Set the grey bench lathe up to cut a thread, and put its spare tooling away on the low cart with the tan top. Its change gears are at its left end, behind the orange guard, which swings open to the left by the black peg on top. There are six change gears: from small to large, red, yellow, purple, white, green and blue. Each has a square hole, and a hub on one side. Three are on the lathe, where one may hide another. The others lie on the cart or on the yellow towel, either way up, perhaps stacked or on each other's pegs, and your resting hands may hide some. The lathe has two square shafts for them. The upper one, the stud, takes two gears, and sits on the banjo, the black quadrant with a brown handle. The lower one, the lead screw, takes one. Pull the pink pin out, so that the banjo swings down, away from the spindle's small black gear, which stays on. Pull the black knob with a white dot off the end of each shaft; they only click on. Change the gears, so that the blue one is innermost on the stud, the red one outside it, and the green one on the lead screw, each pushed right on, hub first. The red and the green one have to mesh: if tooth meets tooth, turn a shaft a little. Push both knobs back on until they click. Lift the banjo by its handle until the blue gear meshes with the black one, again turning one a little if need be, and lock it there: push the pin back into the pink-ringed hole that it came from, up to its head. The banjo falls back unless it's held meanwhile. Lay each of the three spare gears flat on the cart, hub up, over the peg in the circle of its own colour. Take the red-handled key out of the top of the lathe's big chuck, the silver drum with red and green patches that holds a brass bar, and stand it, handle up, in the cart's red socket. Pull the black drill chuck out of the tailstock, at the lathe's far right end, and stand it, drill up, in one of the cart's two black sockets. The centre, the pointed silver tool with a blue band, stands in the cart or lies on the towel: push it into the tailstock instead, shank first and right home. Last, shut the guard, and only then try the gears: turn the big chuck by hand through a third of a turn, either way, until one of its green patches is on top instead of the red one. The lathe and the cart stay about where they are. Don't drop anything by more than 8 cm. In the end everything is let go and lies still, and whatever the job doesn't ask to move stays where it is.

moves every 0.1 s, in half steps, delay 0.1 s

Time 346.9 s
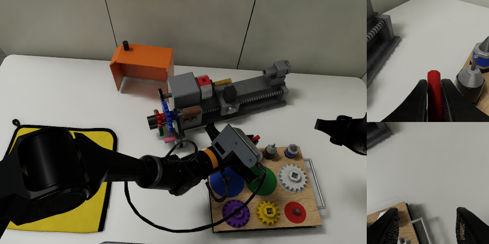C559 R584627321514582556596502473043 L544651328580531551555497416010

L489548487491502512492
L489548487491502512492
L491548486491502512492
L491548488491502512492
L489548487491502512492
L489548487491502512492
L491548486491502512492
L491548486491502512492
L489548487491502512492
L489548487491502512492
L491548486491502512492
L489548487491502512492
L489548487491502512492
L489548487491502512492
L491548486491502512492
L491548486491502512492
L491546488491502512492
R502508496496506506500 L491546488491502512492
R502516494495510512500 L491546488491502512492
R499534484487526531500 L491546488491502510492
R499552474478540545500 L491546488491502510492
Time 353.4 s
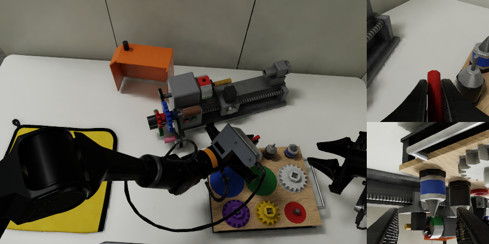C559 R576652319441562552437505422043 L544651328580531551554496416010

L491546486491500512492
L491546486491502512492
L491546486493502512492
L491542488492502510492
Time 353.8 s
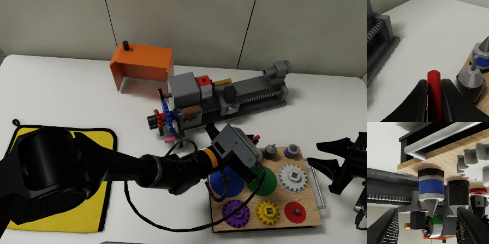C559 R575652319440562552437504422043 L544651328580531551554496416010

L493538488492502508492
L496528492492502506492
L496518496494502502492
L498510498496502500492
L500500500498500498492
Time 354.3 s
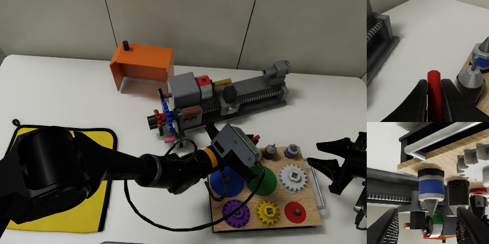C559 R575652319440562552437504422043 L544651328581531550554495416010

L500492500
L500484498
L498482496496500502492
L498480494492500506492
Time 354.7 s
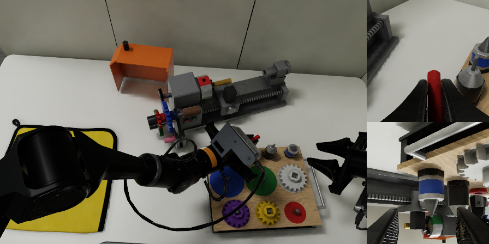C559 R575652319440562552437504422043 L544651328581531550554495416010

L498482492489500513492
L498486490487500517492
L497490486485500519492
L499492484485500521492
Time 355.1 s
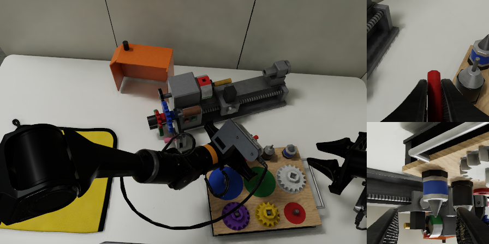C559 R575652319440562552437504422043 L542651328578540548554494416010

L501490484489502517492
L505488482491502510492
L509486482494502504492
L509486482
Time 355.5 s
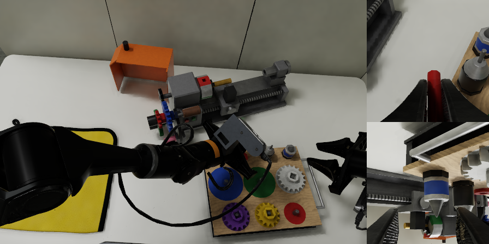C559 R575652319440562552437504422043 L541651328573550547556496417010

L511484481
L513482481
L513482481
L513482481
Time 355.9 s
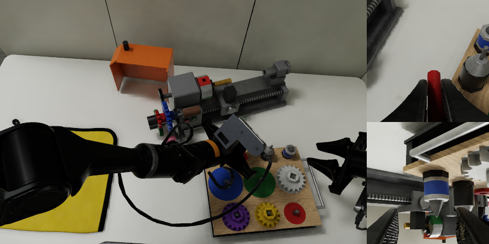C559 R575652319440562552437504422043 L540652328572551547556496417010

L513482481
L513482481
L513482481
L513482481
L513484483
L513484483
L513486485
L511488487
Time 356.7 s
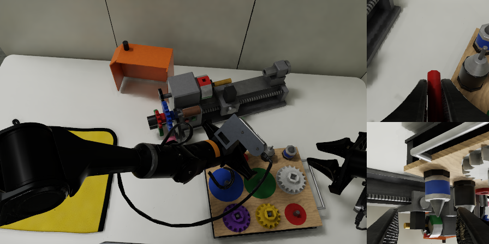C559 R575652319440562552437504422043 L540651327572552546556495417010

L511488489
L511488489
L511488489
L511488489
L511488489
L512488491
L512488491
L512488491
L511488489
L511488489
L512488491
L510486492
L510486494498500496492
L508480494
L508474496
L508476496
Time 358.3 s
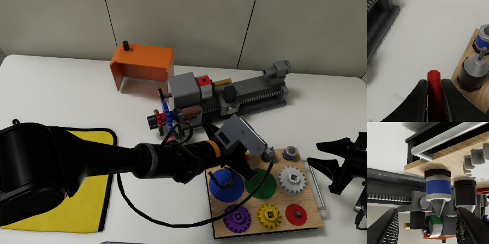C559 R575652319440562552437504422043 L541651327572552545556495417010

L508474496
L502474508
L497472518502496496492
L497474522504496496492
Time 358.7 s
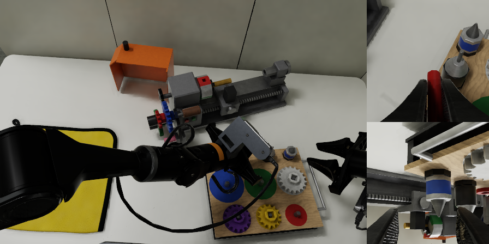C559 R575652319440562552437504422043 L542649323573553543554492416010

L497476522504496496492
L499480520504496496492
L499482516506496496492
L499486512506496496492
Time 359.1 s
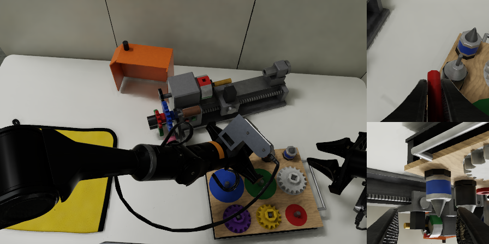C559 R575652319440562552437504422043 L542647323573553543555491417010

L500486506508498496492
L498488510508496496492
L498488508508496496492
L496490508508496494492
